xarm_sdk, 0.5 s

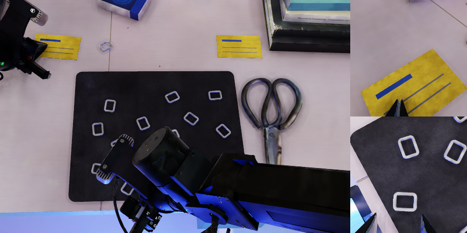R 217 10 25, 27 46 -85, 86 -51 -1, 39. L 515 193 12, 60 -49 -63, -64 -77 -1, 0. Camera 4 -7 703, 46 -7 -89, -4 -100 5
right.set_servo_cartesian([216.8, 9.6, 24.9, -179.6, -31.9, 58.9])
right.set_gripper_position(377)
left.set_servo_cartesian([514.8, 193.3, 11.6, -179.3, -50.8, -40.1])
left.set_gripper_position(0)

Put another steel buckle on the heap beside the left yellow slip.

right.set_servo_cartesian([223.1, 16.6, 33.9, -179.9, -34.4, 58.3])
right.set_gripper_position(393)
left.set_servo_cartesian([510.0, 195.9, 2.9, -180.5, -48.8, -38.3])
